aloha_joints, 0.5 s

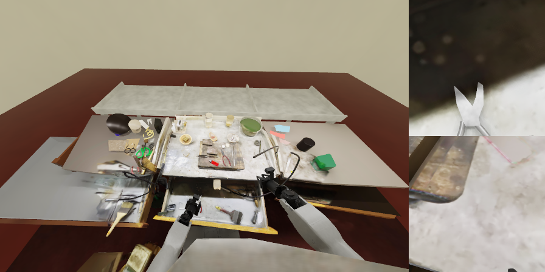R joints 30 -37 5 115 -32 -28 -5, 421 -295 382, 74 18 -64, 24 -97 0, 34. L joints -23 12 -18 -78 -1 7 6, 331 122 111, 63 -30 -71, -44 -90 -1, 50. Torso joints -170. Base. Camera 160 60 1114, 63 0 -77, 0 -100 0
[-0.401, 0.216, -0.315, -1.358, -0.020, 0.128, 0.097, 0.56, 0.528, -0.642, 0.084, 1.999, -0.561, -0.483, -0.089, 0.38, -0.170, 0.000, 0.000, 0.000]

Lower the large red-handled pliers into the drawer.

[-0.440, 0.231, -0.308, -1.405, -0.013, 0.142, 0.099, 0.56, 0.528, -0.642, 0.084, 1.999, -0.561, -0.483, -0.089, 0.39, -0.170, 0.000, 0.000, 0.000]
